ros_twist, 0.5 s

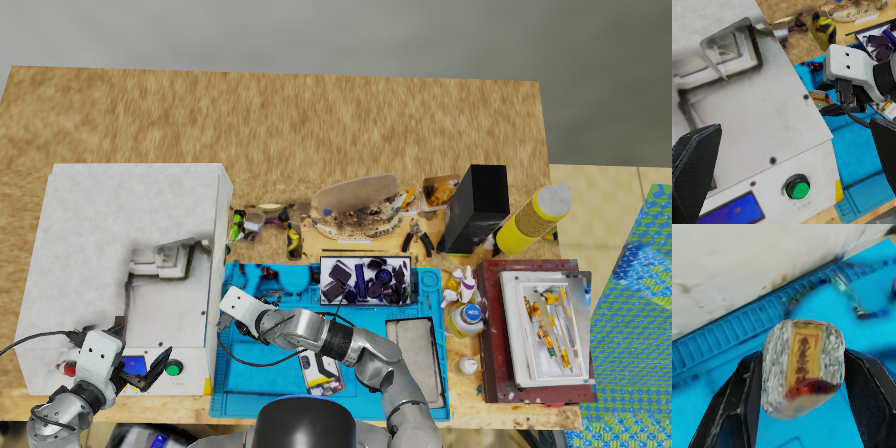R 253 164 27, 31 57 -76, 89 -46 1, 41. L 166 278 239, 73 -33 -60, -39 -92 3, 82. Camera 78 -22 1034, 34 1 -94, 3 -100 0

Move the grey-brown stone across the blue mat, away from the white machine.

right_twist: {linear: {x: -0.087, y: -0.053, z: 0.006}, angular: {x: 0.01, y: 0.00, z: 0.50}}
right_gripper: {position: 0.000}
left_twist: {linear: {x: 0.000, y: 0.000, z: 0.000}, angular: {x: 0.00, y: 0.00, z: 0.00}}
left_gripper: {position: 0.082}
